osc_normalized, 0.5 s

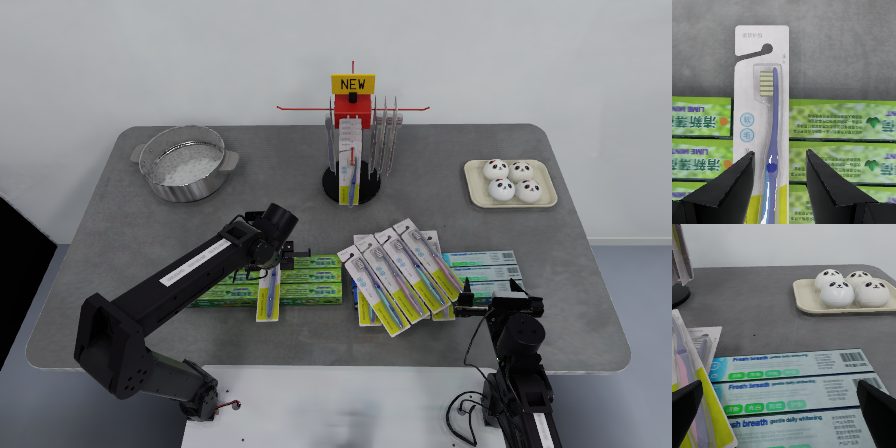R 239 -304 112, 97 -2 -26, -2 -100 -3, 92. L 289 169 115, 40 3 -92, 6 -100 -1, 30. Camera -153 3 918, 56 3 -83, 2 -100 -2

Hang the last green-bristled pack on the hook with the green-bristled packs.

[0.000, 0.000, 0.000, 0.000, 0.000, 0.000, -1.00, -0.021, 0.051, -0.075, -0.008, 0.099, 0.005, 0.35]
